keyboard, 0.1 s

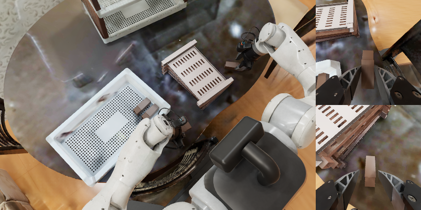R 373 1155 668, -34 94 5, 16 0 99, 48. L 89 1120 335, 42 86 27, 51 2 -86, 29. Camera 1209, 0 93 37, 100 0 0

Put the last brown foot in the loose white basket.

L> a19 r7 w27 i2 q1 j1 x29
